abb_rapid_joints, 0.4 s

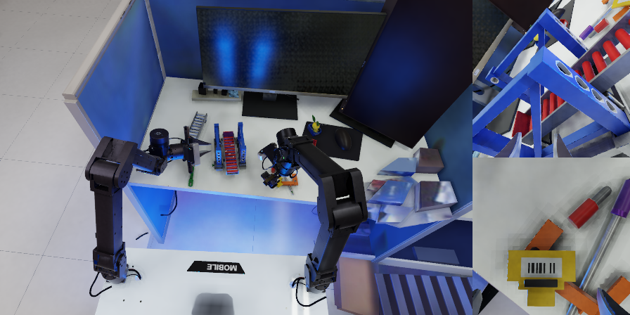R joints 14 100 69 -45 -5 -26, 343 -197 68, 17 11 -98, 65 -76 3, 76. L joints -13 122 58 49 57 64, 437 64 97, 34 -92 -17, -65 -10 -75, 21. Camera -171 -44 946, 56 0 -83, 4 -100 3
T_ROB_R: MoveAbsJ [14.5,100.3,68.5,-44.6,-5.3,-26.4], vmax, fine, tool0;
T_ROB_R: g_MoveTo 75.8;
T_ROB_L: MoveAbsJ [-12.8,122.1,57.7,48.9,57.4,64.3], vmax, fine, tool0;
T_ROB_L: g_MoveTo 21.2;

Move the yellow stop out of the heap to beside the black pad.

T_ROB_R: MoveAbsJ [14.2,100.5,68.6,-45.3,-5.5,-26.6], vmax, fine, tool0;
T_ROB_R: g_MoveTo 76.2;
T_ROB_L: MoveAbsJ [-12.8,122.1,57.7,49.1,57.4,64.3], vmax, fine, tool0;
T_ROB_L: g_MoveTo 21.5;
